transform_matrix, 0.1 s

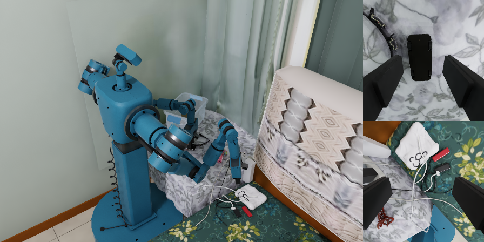R 385 -418 169, 25 -1 -97, -66 -73 -16, 72. L 437 43 54, 0 -1 -100, -85 -53 0, 48. Camera -543 -1209 1314, 48 67 -56, 81 -59 0
right matrix: 0.710 -0.659 0.249 0.385 -0.679 -0.734 -0.009 -0.418 0.189 -0.162 -0.969 0.169; gripper: 0.072
left matrix: 0.534 -0.845 0.002 0.437 -0.845 -0.534 -0.007 0.043 0.007 0.002 -1.000 0.054; gripper: 0.048

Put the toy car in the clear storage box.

right matrix: 0.710 -0.659 0.250 0.385 -0.679 -0.734 -0.008 -0.418 0.189 -0.164 -0.968 0.169
left matrix: 0.535 -0.845 0.003 0.438 -0.845 -0.535 0.003 0.047 -0.001 -0.004 -1.000 0.030; gripper: 0.046
